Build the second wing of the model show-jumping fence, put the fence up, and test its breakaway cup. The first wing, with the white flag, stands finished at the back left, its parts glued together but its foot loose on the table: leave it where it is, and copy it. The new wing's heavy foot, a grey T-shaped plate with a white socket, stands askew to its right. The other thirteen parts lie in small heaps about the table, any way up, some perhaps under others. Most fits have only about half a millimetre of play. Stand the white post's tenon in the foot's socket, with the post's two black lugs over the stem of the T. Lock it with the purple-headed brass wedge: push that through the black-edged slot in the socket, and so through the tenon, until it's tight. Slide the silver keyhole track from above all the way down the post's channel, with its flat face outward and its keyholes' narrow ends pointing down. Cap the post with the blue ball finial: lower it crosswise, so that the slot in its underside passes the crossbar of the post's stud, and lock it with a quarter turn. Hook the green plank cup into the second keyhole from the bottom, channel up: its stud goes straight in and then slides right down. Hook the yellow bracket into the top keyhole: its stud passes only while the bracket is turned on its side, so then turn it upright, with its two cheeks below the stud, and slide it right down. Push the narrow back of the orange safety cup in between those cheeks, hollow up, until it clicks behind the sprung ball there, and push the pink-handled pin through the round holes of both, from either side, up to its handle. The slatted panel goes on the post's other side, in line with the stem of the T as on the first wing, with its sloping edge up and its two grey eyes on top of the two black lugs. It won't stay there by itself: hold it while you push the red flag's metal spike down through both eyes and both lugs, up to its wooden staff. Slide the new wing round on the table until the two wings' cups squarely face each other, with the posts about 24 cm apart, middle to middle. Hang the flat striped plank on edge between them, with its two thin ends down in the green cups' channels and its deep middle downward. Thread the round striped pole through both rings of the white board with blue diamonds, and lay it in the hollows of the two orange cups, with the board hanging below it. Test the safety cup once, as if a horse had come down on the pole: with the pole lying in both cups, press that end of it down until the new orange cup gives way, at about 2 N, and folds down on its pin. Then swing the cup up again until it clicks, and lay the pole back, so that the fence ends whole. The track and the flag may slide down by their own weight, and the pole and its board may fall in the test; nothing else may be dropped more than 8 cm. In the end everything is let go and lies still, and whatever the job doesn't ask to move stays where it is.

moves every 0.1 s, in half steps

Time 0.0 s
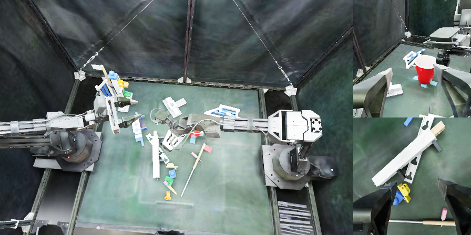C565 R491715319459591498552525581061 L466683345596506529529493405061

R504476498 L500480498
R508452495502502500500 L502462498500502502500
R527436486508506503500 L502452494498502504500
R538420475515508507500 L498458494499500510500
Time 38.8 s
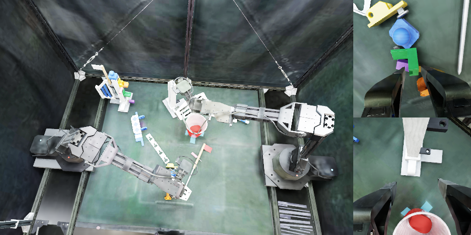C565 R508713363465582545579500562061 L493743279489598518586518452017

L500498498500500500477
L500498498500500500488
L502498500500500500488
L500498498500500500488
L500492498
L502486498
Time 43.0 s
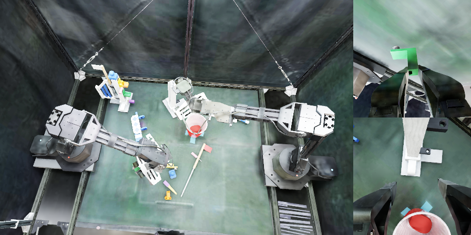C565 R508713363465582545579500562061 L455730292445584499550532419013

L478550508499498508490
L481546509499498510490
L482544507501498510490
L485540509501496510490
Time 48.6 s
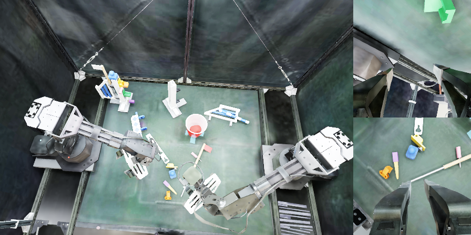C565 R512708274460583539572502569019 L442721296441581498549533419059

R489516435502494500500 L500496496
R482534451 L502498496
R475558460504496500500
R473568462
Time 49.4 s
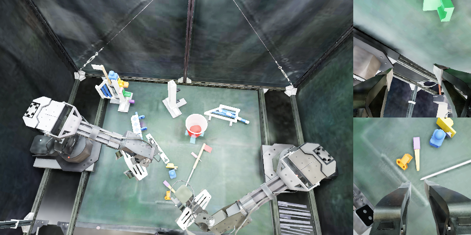C565 R505723263457583537569504572019 L442721295442581498549533419059

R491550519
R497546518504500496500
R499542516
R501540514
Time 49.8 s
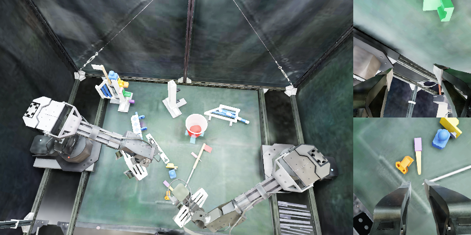C565 R503728265457583537569504572019 L442721295442581498549533419059

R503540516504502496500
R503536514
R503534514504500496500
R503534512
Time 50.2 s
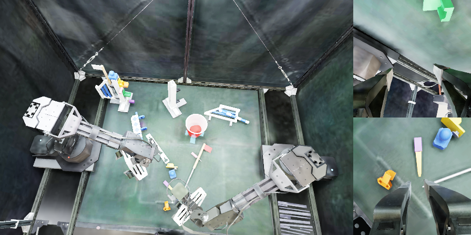C565 R502731266457583537569504572019 L442721295442581498549533419059

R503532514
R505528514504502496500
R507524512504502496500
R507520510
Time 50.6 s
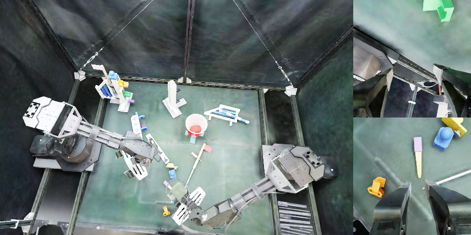C565 R502733266458583537569504572019 L442721295442581498549533419059

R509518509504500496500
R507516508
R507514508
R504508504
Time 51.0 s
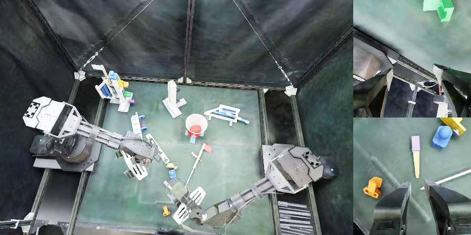C565 R502735267459583538569502572019 L442721295442581498549533419059

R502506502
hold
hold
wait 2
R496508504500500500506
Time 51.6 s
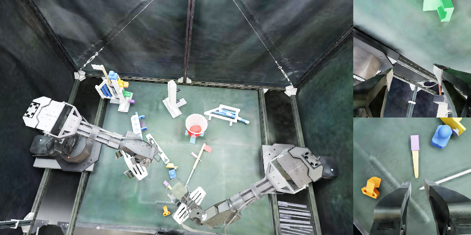C565 R502735267459583538569501572019 L442721295442581498549533419059

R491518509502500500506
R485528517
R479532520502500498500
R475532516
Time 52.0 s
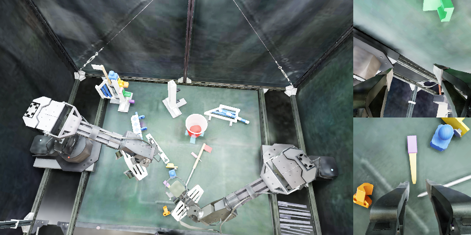C565 R501741270461583539570499572024 L442721295442581498549533419059

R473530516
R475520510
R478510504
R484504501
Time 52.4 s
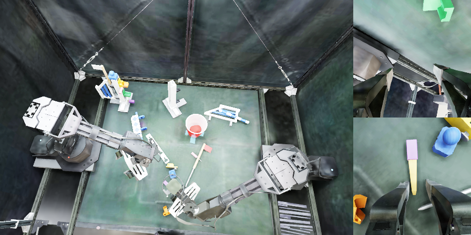C565 R499746273461583540569498572024 L442721295442581498549533419059

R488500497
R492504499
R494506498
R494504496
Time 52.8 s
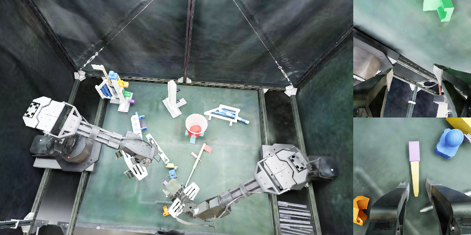C565 R498746273460583539569499572024 L442721295442581498549533419059

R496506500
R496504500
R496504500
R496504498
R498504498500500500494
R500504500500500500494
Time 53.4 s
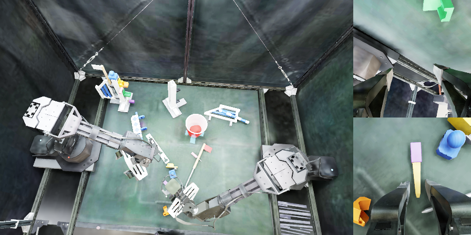C565 R497746272459582539569500573021 L442721295442581498549533419059

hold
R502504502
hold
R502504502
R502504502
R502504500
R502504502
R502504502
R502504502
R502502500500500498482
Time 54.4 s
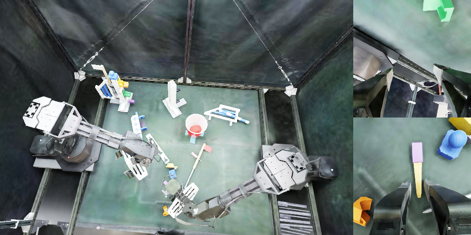C565 R497746272459582539569500573014 L442721295442581498549533419059

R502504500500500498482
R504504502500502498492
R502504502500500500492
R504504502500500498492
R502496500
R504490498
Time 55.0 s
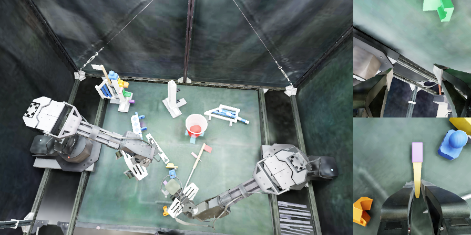C565 R497746272459583539569500573009 L442721295442581498549533419059

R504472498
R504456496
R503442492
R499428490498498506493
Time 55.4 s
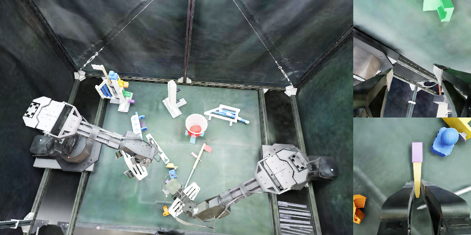C565 R500744273463584540570496571009 L442721295442581498549533419059

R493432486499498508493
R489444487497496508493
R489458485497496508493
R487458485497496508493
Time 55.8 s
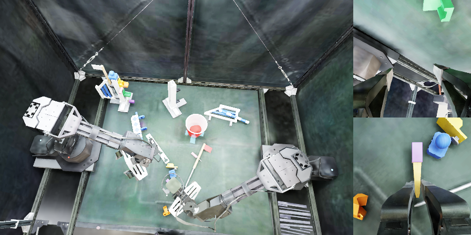C565 R500741273464584541570496571009 L442721295442581498549533419059

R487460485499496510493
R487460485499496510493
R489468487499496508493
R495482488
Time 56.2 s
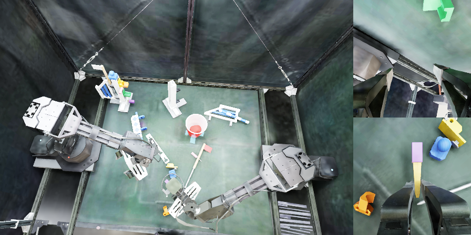C565 R499737272461583540569498572009 L442721295442581498549533419059

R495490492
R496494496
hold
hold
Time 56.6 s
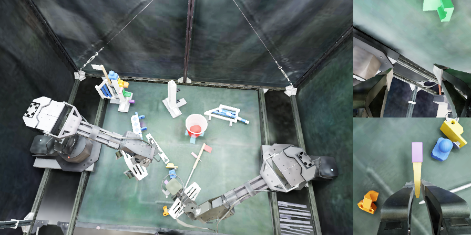C565 R498736272460583539569499573009 L442721295442581498549533419059

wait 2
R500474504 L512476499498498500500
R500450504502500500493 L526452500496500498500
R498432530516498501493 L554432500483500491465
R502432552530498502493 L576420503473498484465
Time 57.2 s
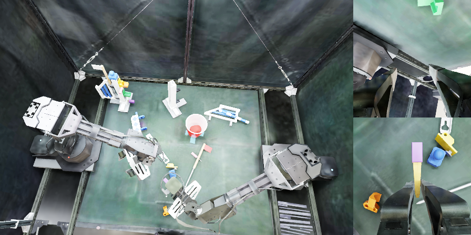C565 R498728274458580543568496573009 L447713294443582494549528417038

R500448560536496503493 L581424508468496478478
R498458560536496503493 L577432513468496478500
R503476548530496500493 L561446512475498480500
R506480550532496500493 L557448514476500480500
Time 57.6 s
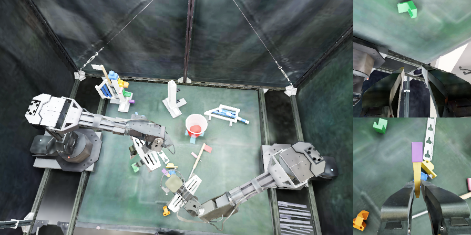C565 R497719282454569556567485573009 L459703295453586479552508415025

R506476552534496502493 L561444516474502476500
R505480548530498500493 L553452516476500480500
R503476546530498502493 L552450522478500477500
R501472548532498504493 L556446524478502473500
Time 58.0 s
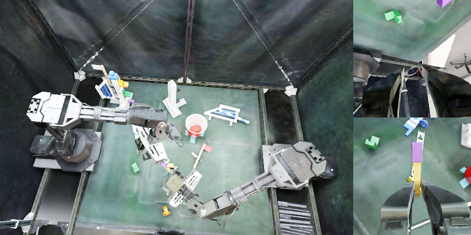C565 R496713289451557566565474571009 L468694297463587468550489414025

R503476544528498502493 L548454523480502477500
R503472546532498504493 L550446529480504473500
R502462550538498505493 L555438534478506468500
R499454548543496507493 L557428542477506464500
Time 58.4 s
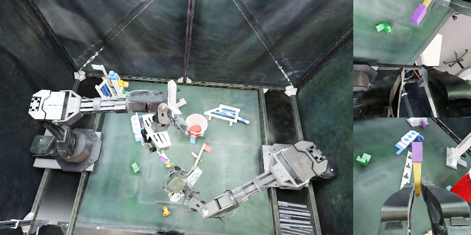C565 R495706294446542574564463567009 L476685302476588458544471415025

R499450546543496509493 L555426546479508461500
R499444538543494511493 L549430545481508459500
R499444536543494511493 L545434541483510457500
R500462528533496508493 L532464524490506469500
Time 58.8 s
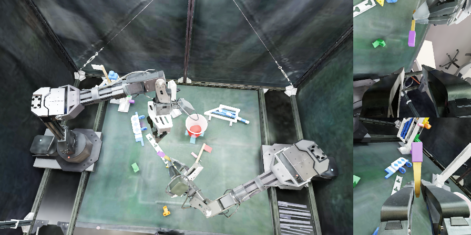C565 R493695298440519577564453561008 L484674308492586449531454417025

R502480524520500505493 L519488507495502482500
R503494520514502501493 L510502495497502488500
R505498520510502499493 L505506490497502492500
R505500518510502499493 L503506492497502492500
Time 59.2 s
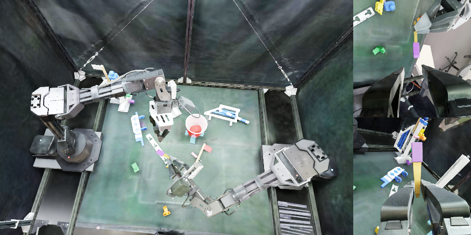C565 R493692298438512577564451559008 L486676308496585448529451418025

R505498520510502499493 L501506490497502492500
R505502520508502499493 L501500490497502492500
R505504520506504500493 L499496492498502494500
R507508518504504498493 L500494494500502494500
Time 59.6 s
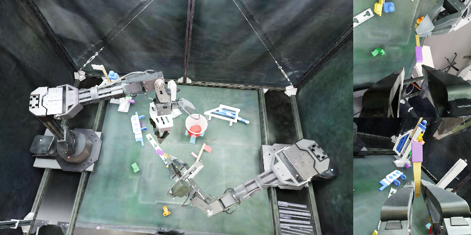C565 R493690299437509577564450558008 L486677308497585447529450418025

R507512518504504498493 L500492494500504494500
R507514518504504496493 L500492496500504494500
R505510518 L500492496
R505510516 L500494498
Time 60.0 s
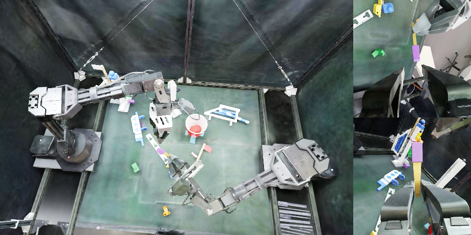C565 R493691300438509578565449557008 L486677307498585448527450418025

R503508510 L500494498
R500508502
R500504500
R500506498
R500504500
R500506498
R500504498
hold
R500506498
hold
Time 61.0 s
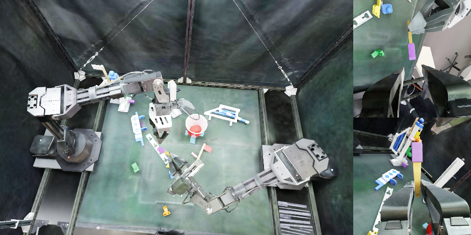C565 R494691301439509579565448556008 L486676307499585447526449418025

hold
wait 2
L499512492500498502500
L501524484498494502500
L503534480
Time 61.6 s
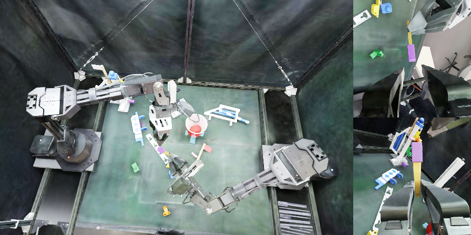C565 R494692301439509579565448556008 L486679305499585447527449418025

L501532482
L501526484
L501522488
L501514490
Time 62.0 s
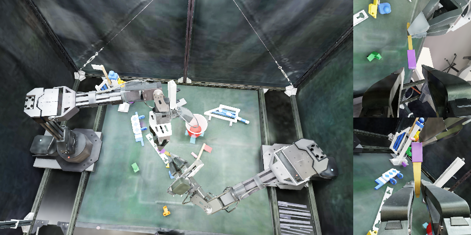C565 R494692301439509579564448556008 L486683302499585447528449419025

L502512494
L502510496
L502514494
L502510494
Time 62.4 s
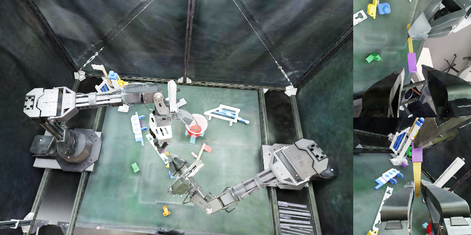C565 R494692301439509579564448556008 L486685301499585447528449419025

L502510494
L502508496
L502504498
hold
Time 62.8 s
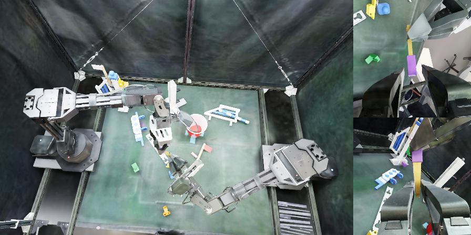C565 R494692301439509579564448556008 L486686300499585447528449419025

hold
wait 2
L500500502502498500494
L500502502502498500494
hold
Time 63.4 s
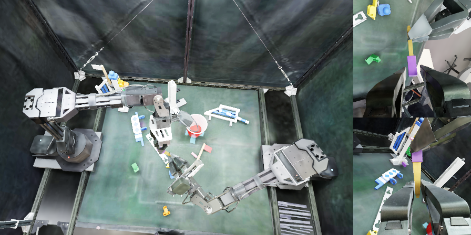C565 R494692301439509579564448556008 L486687300500585447528449419020

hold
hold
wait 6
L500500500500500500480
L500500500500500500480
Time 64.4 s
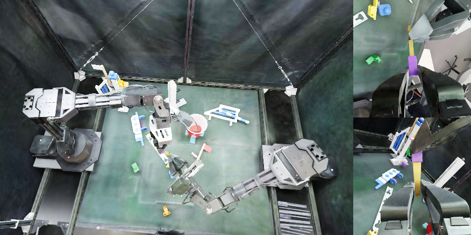C565 R494692301439509579564448556008 L486687300500585447529450418012

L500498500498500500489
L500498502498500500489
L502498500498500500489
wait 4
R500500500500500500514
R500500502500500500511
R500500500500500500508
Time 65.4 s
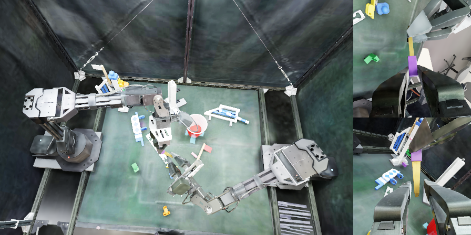C565 R494692301439509579565448556018 L485686300499584446529449419011

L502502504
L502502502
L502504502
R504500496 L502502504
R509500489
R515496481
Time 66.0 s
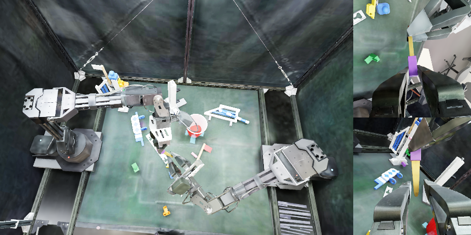C565 R494692301440509579565448556018 L486686300499585447529449419011

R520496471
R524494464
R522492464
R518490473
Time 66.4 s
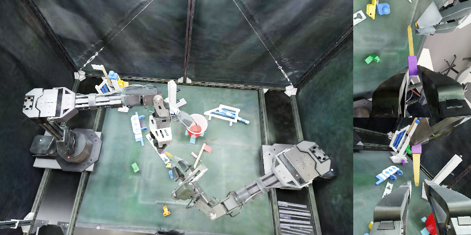C565 R497692297440509579564447555018 L486687300499585447529449419011

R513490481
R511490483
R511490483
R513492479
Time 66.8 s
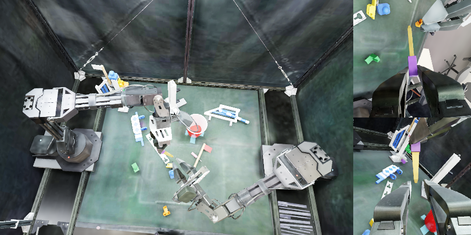C565 R499692295440509579565447555018 L486687300499585447529449419011

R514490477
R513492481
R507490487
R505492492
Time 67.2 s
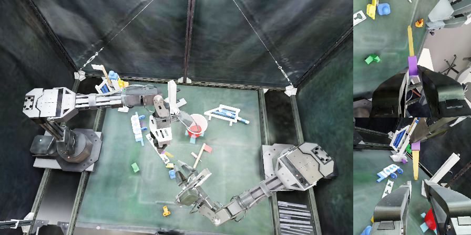C565 R500692293440509579565447555018 L486687300499585447529449419011

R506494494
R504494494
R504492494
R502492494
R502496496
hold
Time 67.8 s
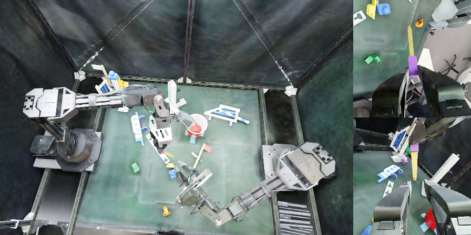C565 R500691293439509579565448556018 L486687300499585447529449419011

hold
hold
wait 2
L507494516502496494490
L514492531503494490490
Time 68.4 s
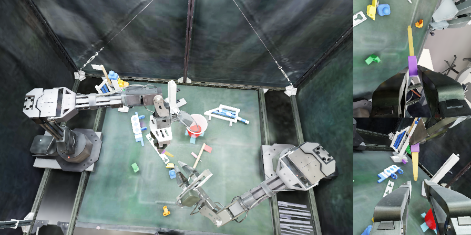C565 R500691292439509579565448556018 L486687301500585447529449419011

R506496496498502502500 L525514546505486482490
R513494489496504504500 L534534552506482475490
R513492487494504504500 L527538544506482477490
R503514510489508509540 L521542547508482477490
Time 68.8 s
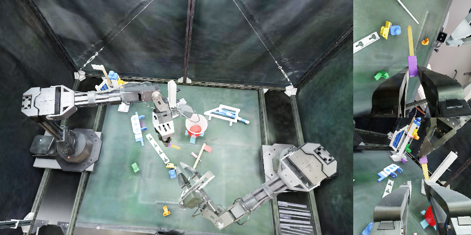C565 R502691291440509580567451556025 L492693308516585450529448420011

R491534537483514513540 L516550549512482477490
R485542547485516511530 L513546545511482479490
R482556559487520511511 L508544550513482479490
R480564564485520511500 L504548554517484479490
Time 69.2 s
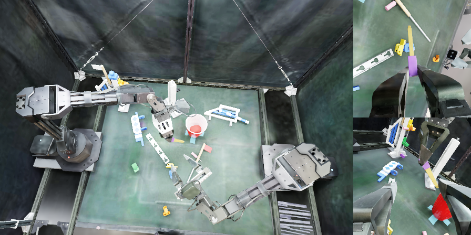C565 R501696297446512583576463554060 L495701316531586459530450419012

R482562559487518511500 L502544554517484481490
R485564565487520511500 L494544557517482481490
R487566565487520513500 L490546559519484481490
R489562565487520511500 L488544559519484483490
